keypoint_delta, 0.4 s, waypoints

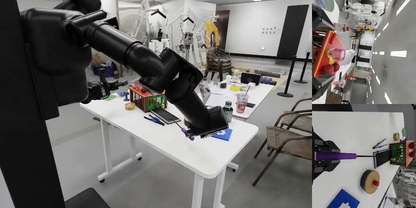R 167 481 828, -21 67 71, 95 -4 32, 20. L -227 331 1299, 67 -10 73, 72 -14 -68, 101. Camera 542, 0 36 93, 100 0 0

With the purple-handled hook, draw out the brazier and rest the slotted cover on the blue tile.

R515476565516503501476502492 L493495458484489523499530495
